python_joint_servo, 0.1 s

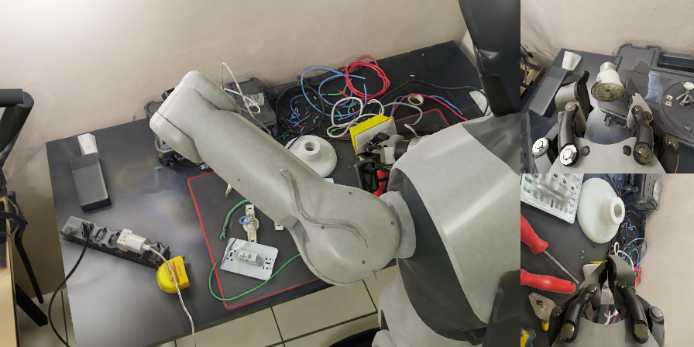R joints -35 -48 1 -129 -93 -5 63, 348 8 104, 66 45 -60, 65 6 76, 0. L joints -25 -57 71 -96 -77 38 54, 558 416 122, 81 45 -37, 39 -89 -24, 44. Camera -300 470 1119, 54 -18 -82, -32 -95 0
right.servo_j([-0.618, -0.844, 0.021, -2.259, -1.626, -0.081, 1.096])
right.gripper.move(0.000)
left.servo_j([-0.433, -0.987, 1.232, -1.682, -1.350, 0.666, 0.934])
left.gripper.move(0.044)

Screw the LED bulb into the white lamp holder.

left.servo_j([-0.554, -1.021, 1.271, -1.788, -1.298, 0.690, 0.774])
left.gripper.move(0.000)
